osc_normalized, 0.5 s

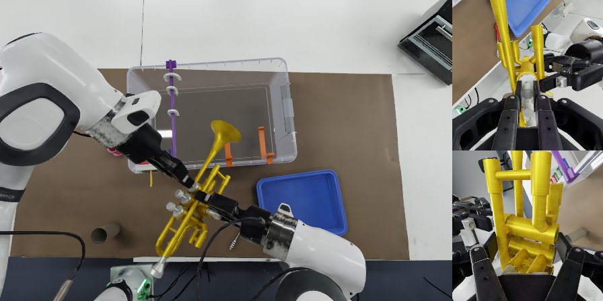R 405 57 366, 32 89 -33, -41 -18 -89, 76. L 453 90 404, -54 -54 -64, -23 -64 73, 16. Camera 460 4 891, 13 -1 -99, 1 -100 1

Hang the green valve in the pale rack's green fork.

[0.000, 0.012, 0.006, 0.003, -0.001, 0.006, 0.19, 0.084, 0.091, 0.107, -0.005, -0.001, 0.002, 1.00]
